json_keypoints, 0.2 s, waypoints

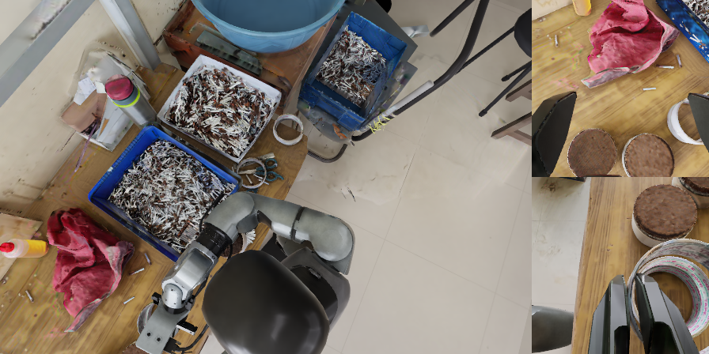R 135 218 105, -24 69 -69, 96 29 -4, 6. L 214 365 205, 71 -34 -62, -39 -92 4, 82. Camera 92 -36 794, 16 -20 -97, -75 -66 1
{"right": {"points": [163.3, 135.8, 187.8, 122.3, 214.5, 105.9, 147.5, 222.1, 104.8]}, "left": {"points": [129.1, 404.8, 278.8, 194.4, 317.8, 207.0, 234.5, 411.2, 202.5]}}

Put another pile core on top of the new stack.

{"right": {"points": [163.1, 151.8, 164.8, 127.4, 230.4, 80.8, 146.5, 236.4, 80.7]}, "left": {"points": [129.1, 404.7, 278.8, 194.4, 317.7, 207.0, 234.6, 411.1, 202.5]}}
